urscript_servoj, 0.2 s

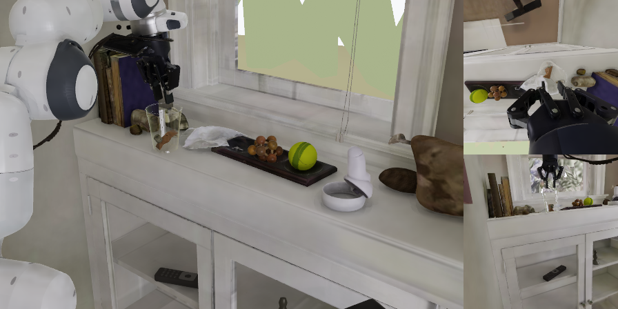R joints 11 15 -1 -74 -5 98 31, 664 97 140, 15 -6 -99, 33 94 -1, 38. Camera -492 -622 550, 84 39 -38, 42 -91 0
servoj([0.1928, 0.2634, -0.0187, -1.2925, -0.0830, 1.7034, 0.5329])
rq_move(145)

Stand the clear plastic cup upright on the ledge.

servoj([0.2423, 0.0245, -0.0014, -1.5707, -0.1918, 1.8899, 0.6308])
rq_move(53)
